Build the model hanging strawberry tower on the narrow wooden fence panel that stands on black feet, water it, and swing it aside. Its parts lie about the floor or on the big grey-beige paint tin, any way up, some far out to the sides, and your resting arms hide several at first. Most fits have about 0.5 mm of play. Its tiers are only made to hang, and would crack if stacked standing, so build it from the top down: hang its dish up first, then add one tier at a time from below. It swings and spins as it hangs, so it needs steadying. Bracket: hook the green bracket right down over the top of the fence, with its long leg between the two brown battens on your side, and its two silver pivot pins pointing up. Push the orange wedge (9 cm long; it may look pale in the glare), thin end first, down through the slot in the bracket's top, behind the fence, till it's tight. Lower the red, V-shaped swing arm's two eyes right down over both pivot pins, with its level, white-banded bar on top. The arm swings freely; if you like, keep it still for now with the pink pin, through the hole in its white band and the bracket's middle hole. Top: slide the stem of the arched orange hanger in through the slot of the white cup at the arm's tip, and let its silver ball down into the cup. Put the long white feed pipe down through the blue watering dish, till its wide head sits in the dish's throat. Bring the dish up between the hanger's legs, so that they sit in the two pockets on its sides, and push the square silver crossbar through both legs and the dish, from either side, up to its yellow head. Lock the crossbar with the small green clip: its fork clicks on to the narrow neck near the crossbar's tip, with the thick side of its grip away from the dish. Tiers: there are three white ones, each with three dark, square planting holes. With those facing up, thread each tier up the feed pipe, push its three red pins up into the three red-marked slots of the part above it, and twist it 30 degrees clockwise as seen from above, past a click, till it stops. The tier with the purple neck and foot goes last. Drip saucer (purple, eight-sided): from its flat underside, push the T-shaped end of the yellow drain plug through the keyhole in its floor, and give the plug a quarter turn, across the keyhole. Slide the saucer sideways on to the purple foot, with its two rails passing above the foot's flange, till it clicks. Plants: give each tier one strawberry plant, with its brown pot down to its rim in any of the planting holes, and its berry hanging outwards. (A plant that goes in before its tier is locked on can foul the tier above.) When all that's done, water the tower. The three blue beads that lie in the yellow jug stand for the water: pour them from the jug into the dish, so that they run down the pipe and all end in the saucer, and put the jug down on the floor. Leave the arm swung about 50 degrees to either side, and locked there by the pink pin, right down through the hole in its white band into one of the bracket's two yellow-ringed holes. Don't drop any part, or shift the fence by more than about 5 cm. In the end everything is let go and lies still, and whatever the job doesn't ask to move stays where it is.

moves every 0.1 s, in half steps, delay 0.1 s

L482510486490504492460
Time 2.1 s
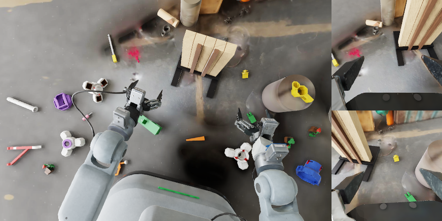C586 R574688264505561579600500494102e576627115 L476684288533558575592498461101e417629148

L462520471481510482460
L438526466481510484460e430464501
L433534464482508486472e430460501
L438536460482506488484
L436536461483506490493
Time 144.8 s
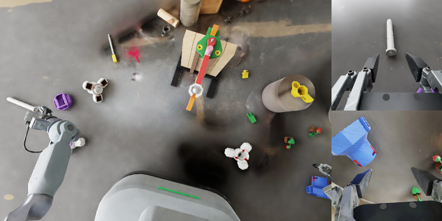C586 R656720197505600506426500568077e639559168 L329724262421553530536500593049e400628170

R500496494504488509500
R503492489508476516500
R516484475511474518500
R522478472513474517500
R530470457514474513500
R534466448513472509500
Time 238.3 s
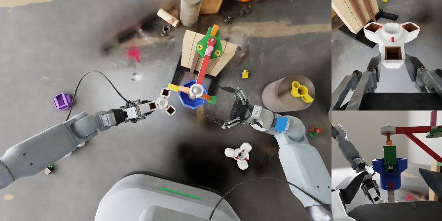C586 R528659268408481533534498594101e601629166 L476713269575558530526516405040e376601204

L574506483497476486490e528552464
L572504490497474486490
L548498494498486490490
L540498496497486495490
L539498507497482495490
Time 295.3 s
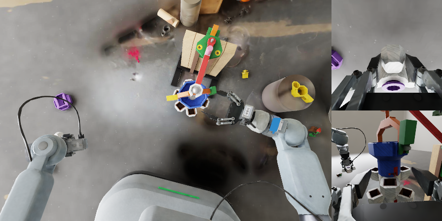C586 R526668268407499537537500593076e597632158 L384719225476597497515501401040e392610145

R531504476482514509484 L529428515506496484490
R516504481489506505500e520484472 L519454512506498490490
R517502479488504503500e523482478 L521458511505496488490
R525502475485504504500 L537448509504494483490e480466493
R532504465481506507500 L541434516506494482490e472456495
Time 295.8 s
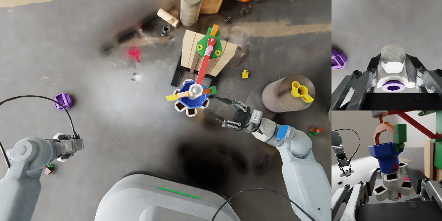C586 R532668264411498545544514589057e601628151 L391707226490600499520501402040e389603142

R519504477489504505500 L521458511506498490490
R516506475488502503500 L527464508505498488490
R521504470483502506500 L542454510504494483490e488472493
R530508463479504507500 L550442516507492480490e482464494
R516506473488502503500 L523462511506498490490
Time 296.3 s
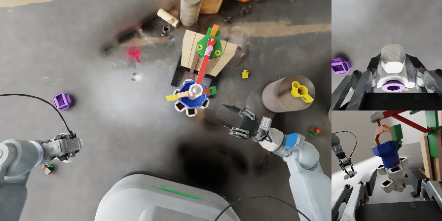C586 R539668258413500549547528584057e604624143 L401695228506600502525501403040e386596140

R511508472486500503500 L531468507503496489490
R516508465479498507500 L550458510505494480490
R520512456475498508500 L558450516507492478490e495476489
R511508472487500505500 L530468513505496488490e480464501
R502512468485498506500 L531472507505498488490
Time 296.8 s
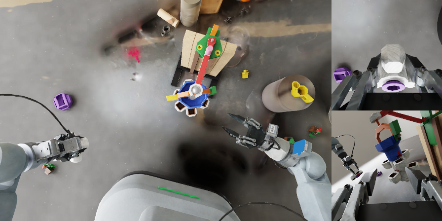C586 R543669251413502549545543578057e607620138 L412685230520598507531500405040e385592137

R502516460476496510500e518480489 L551466507505494480490
R502518458477494508500e518478491 L551466512506494482490e502490491
R491524455473492509500 L550468516506494482490e499486494
R483530449467492515500 L554470509505492480490
R472538445465490515500 L563470511506490476490
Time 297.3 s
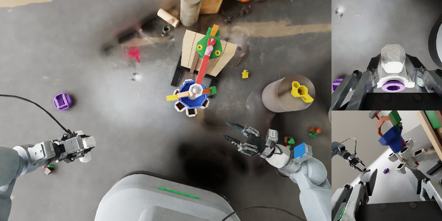C586 R544671244411503546539558571057e610617136 L422678231533594511535498406040e385589136

R464542449467490515500 L568472514508492475490e517508485
R454540458469490516500 L568476516508492475490e514506488
R449538463471490516500 L568480509506492474490
R449538470475490515500 L571484511506492474490
R447538472477490514500e486522524 L570488515508490473490
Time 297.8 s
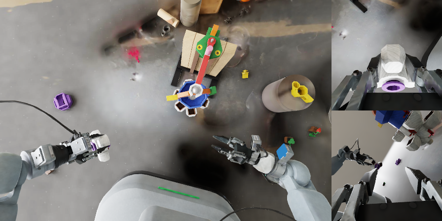C586 R533681232407502536522582553057e607620137 L440672234554582520543493410040e391593131

R443538478478490512500e482524527 L572492515507490471490
R441538478478490512500 L569498513507490471490
R439536480480492511500 L569502513507490471490
R440538482482492511500 L569506513505490472490e537530491
R439536487482490511500 L569510513505490472490e534530495
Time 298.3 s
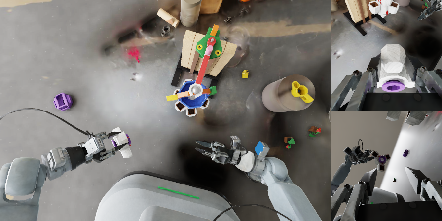C586 R518689227405497530509592538057e601627143 L457671237570565530548487413040e402601127

R440534491484490508500 L569514511507490471490
R439528495484490508500 L569520511507490469490
R439522497484490510500 L563522511505490472490
R460514498489494507500e488512534 L537516509504494483490e502510508
R487510497e507498521 L531516507502494485490e490504511
